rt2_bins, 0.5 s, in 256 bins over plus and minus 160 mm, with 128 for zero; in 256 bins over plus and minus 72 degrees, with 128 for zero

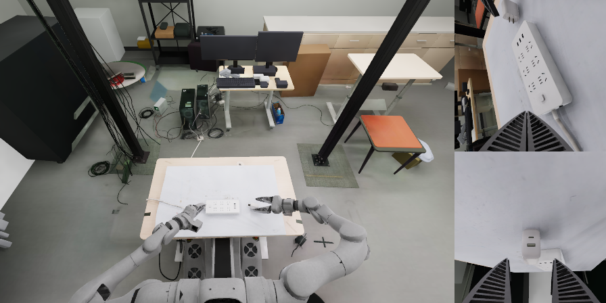R 493 -210 59, 28 79 -54, -94 33 0, 64. L 482 114 89, 68 -47 -57, -47 33 -82, 0. Camera -43 -5 1260, 62 -2 -78, -2 -100 1

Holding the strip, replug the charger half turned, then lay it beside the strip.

0 121 107 166 128 128 128 116 128 128 128 128 128 128 254
